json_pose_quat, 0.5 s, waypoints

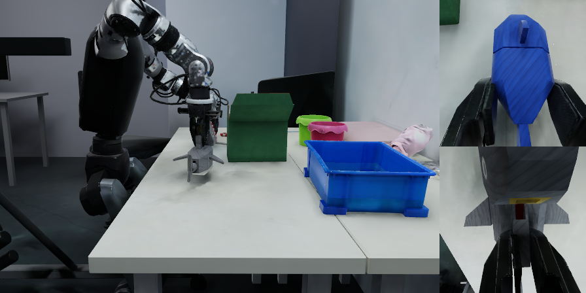R 238 -236 95, -1 3 -100, 99 -16 -2, 12. L 230 145 42, -6 -81 -59, -100 6 1, 41. Camera 307 -1138 272, -2 98 -20, 100 2 0
{"right": {"position": [0.238, -0.236, 0.095], "rotation": [0.017, -0.761, -0.648, -0.007], "gripper": 0.012}, "left": {"position": [0.230, 0.145, 0.042], "rotation": [0.335, 0.612, -0.647, 0.306], "gripper": 0.041}}

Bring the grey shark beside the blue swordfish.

{"right": {"position": [0.221, -0.109, 0.097], "rotation": [0.018, -0.736, -0.677, -0.010], "gripper": 0.000}, "left": {"gripper": 0.028}}
